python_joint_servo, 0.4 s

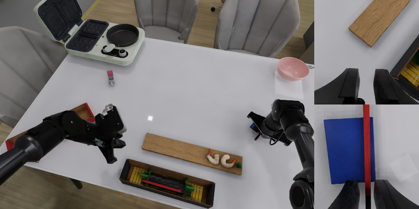R joints 1 129 -108 -8 61 38, 501 -312 20, 17 -11 -98, -55 -84 0, 14. L joints -8 87 -54 -35 46 69, 318 169 119, 28 -42 -86, -83 -56 0, 13. Camera 105 -3 695, 54 12 -83, 22 -97 0
right.servo_j([0.010, 2.257, -1.888, -0.139, 1.069, 0.664])
right.gripper.move(0.014)
left.servo_j([-0.131, 1.513, -0.945, -0.608, 0.798, 1.205])
left.gripper.move(0.013)

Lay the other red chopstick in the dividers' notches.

right.gripper.move(0.004)
